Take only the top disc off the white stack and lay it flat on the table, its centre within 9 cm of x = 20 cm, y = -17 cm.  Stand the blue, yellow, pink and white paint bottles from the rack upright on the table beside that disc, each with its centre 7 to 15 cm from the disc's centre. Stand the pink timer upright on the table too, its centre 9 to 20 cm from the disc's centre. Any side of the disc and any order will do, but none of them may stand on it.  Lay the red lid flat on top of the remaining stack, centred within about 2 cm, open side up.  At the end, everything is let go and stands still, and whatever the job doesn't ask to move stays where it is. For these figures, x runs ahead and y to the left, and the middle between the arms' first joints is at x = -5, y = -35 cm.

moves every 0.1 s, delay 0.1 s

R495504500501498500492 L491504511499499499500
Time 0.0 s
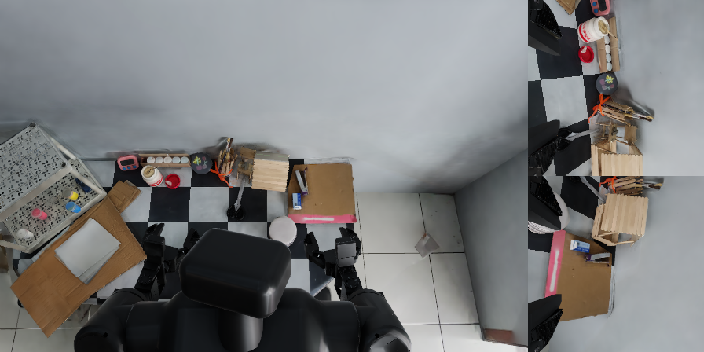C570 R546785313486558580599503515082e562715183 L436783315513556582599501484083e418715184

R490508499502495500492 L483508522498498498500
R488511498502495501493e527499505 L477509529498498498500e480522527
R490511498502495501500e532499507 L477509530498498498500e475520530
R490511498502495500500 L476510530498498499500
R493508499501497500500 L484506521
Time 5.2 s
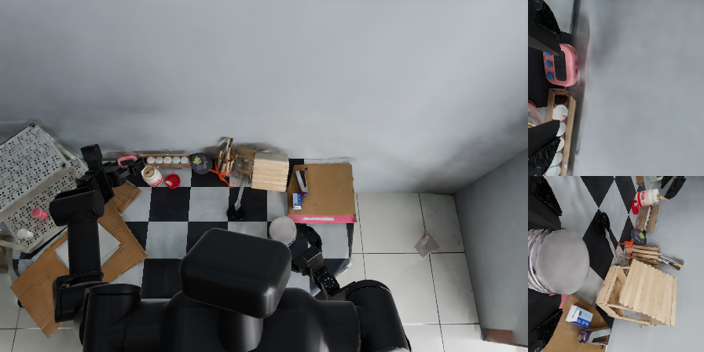C570 R516816316447539576582500557083e575734210 L383808376513570570598478503083e396735257

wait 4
R500500500501500500495
R500500500501500500495
R499500500500499500495
R499500500500499500495
R500499500500500500495
R500500499500500500495
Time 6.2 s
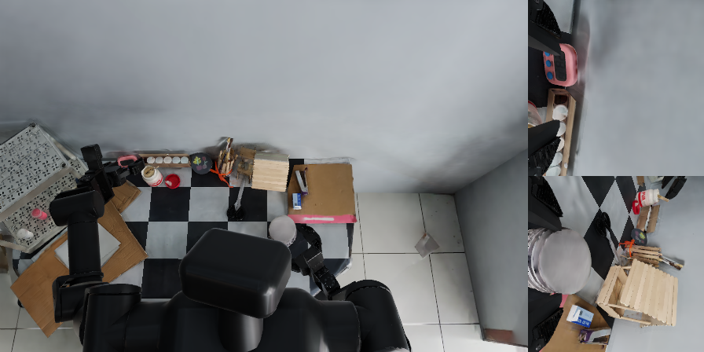C570 R516817316447539575582500557081e575734210 L383808376513570570598478503083e396735257

R498492499500500500509
R496484499
R488477498
R481475497
R480479497
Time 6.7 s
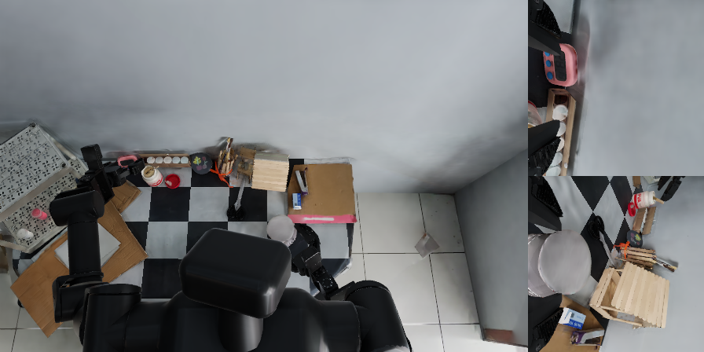C570 R513811315447539576582500557081e576732207 L383808376513570570598478503083e396735257

R485483498
R493492498
R497497499
hold
hold
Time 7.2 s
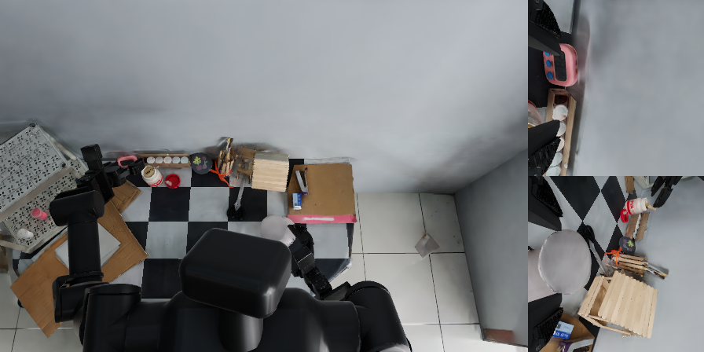C570 R508805314447538576582500557081e575731205 L383808376513570570598478503083e396735257

R492502500500499500500e498503503
R472509502499495502500e494511513
R446517504498490503500e488521527
R424521504497485503500e484527540
R410521501498481502500e481527550
R409520497499478500500e480525556
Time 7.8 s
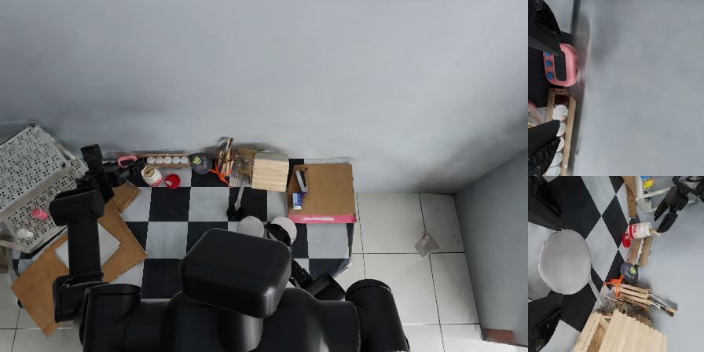C570 R484812314434539565572505570081e570738216 L383808376513570570598478503083e396735257

R418520493500477497500e481519557
R435519492502478495500e483513552
R455516493502482494500e487508542
R476512496502489495500e492503527
R491505499501496498500e497501512
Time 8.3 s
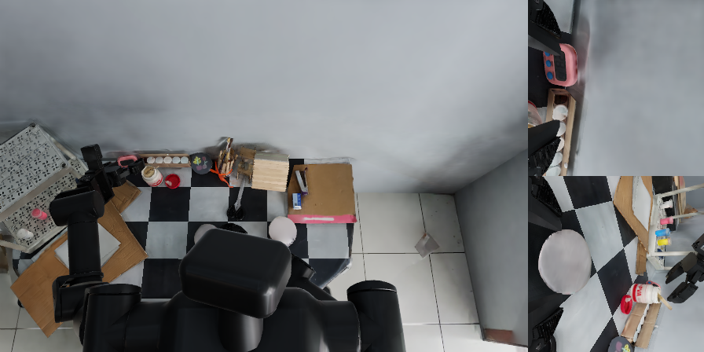C570 R451821309419543540544501590081e561746238 L383808376513570570598478503083e396735257

R498502500
hold
hold
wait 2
R500505500500500500490
R500510499
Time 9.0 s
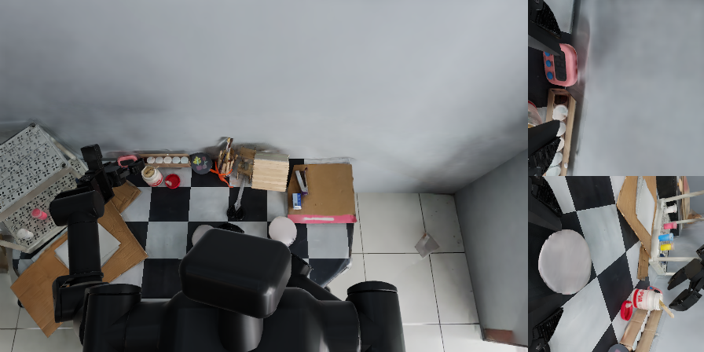C570 R450822309418543538542500591080e560747241 L383808376513570570598478503083e396735257

R501514498500500500481
R501514498500499500482
R501509499500499499508e500500510
R501504500500500499515e503500507
R502504499500500499516
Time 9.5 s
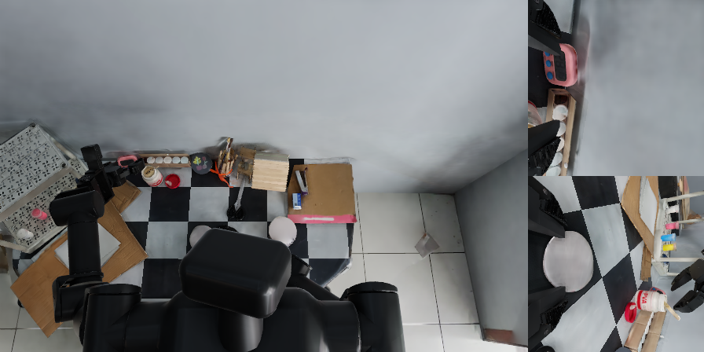C570 R449826309418543538542500591070e557747244 L383808376513570570598478503083e396735257

R501502498500500500508
hold
hold
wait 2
R509491495
R518482491
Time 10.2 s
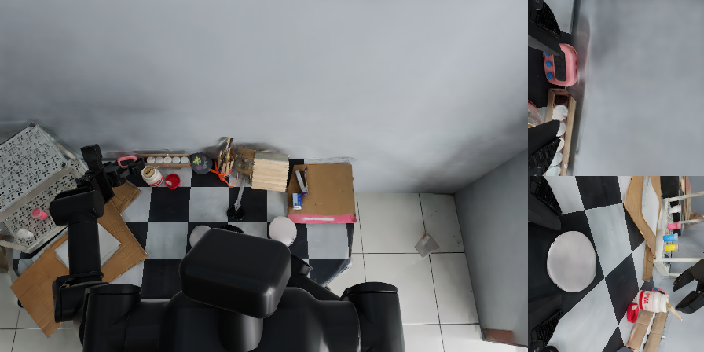C570 R450827308418543538542499591083e560746244 L383808376513570570598478503083e396735257

R531472488499501499500
R537465488499503499500
R541462489499504499500
R540461488499504499500
R541462489499504499500
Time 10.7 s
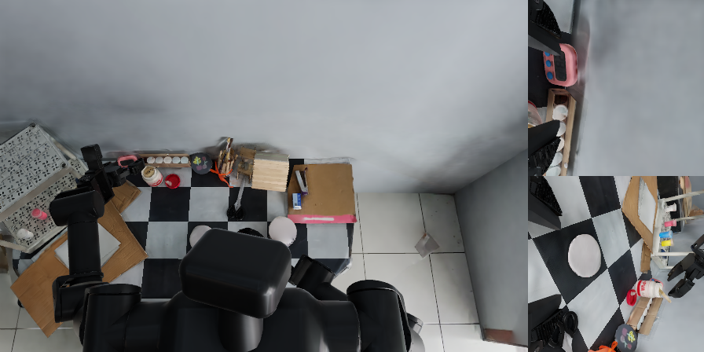C570 R469813303421547540546500589083e580740234 L383808376513570570598478503083e396735257

R541462488499504500500e545469486
R542463489499504499500e544465489
R542464489499503498500
R541463488499503499500
R542464488500503498500
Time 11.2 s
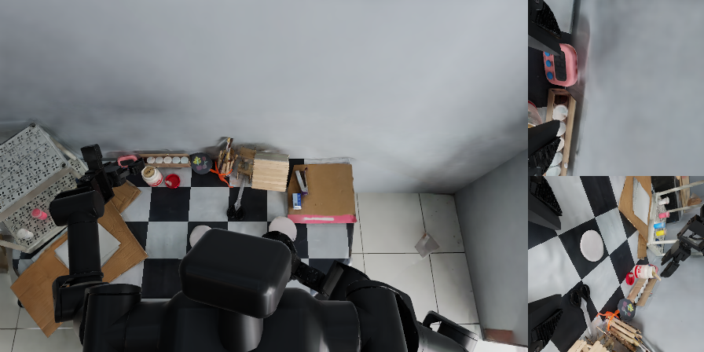C570 R491796298426550545552501585083e603722229 L383808376513570570598478503083e396735257

R541464488500503498500
R541464488499503499500
R541465488499503499500
R541466488499503498500
R540466486498503498500
